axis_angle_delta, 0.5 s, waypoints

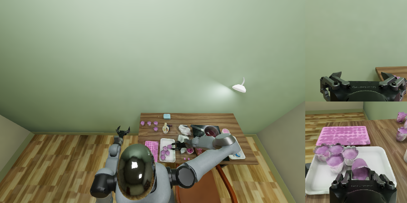R 336 -244 35, 16 75 -64, 98 -21 0, 41. L 543 228 168, 95 -14 -29, -15 -99 -1, 102. Camera -98 -64 1289, 65 -2 -76, -6 -100 -3

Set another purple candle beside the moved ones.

right position: 2.6 2.4 8.4; rotation: -0.73 0.05 0.68 20.4; gripper: 2.4
